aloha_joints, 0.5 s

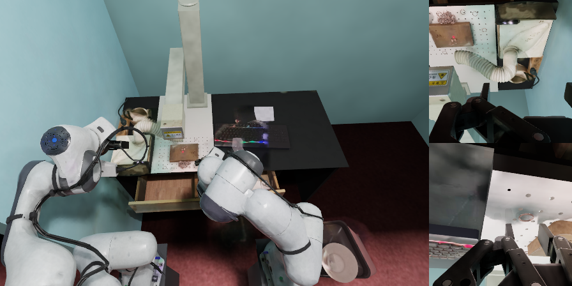R joints 70 42 -29 -137 16 207 26, 514 14 27, 63 10 -77, -18 98 -1, 35. L joints 1 -64 7 -159 6 127 4, 354 360 425, 52 3 -85, 1 100 4, 88. Camera -139 -8 1150, 56 -2 -83, -4 -100 0
[0.019, -1.118, 0.125, -2.782, 0.107, 2.220, 0.076, 1.00, 1.230, 0.736, -0.512, -2.394, 0.274, 3.612, 0.451, 0.40]

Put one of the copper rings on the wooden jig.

[0.019, -1.118, 0.125, -2.782, 0.107, 2.220, 0.076, 1.00, 1.193, 0.775, -0.483, -2.368, 0.260, 3.644, 0.470, 0.40]
